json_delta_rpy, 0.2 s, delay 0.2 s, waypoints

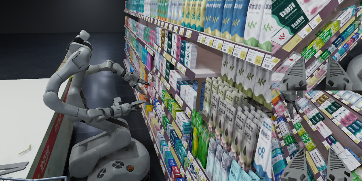R 249 -153 711, 93 36 -1, 23 -57 79, 99. L 362 231 690, 81 -12 -58, -48 -70 -52, 103. Camera -47 -1754 1419, 14 93 -34, 99 -15 0

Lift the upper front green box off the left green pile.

{"right": {"position": {"x": 17.7, "y": 48.2, "z": -19.9}, "rotation": {"roll": -19.7, "pitch": -9.2, "yaw": 14.7}, "grip": 0.75}, "left": {"position": {"x": 68.7, "y": -4.6, "z": -26.7}, "rotation": {"roll": 22.0, "pitch": 5.4, "yaw": -13.6}, "grip": 0.80}}
